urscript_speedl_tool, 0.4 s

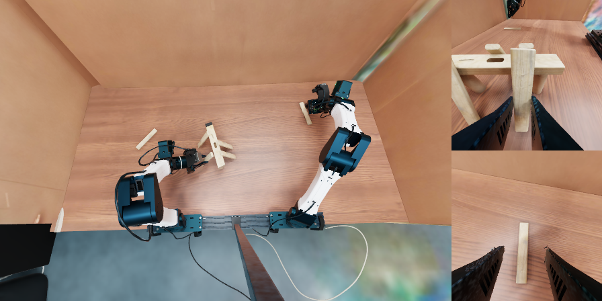R 425 828 533, -10 81 58, 98 -3 22, 56. L -115 830 245, 85 45 28, 28 6 -96, 24. Camera 917, -2 94 33, 100 2 0

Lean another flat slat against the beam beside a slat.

speedl(in_tool([-0.039, -0.001, 0.058, 0.00, 0.00, 0.01]), a=5) # right
rq_move(89) # right
speedl(in_tool([-0.010, 0.002, 0.021, 0.00, 0.00, -0.01]), a=5) # left
rq_move(255) # left
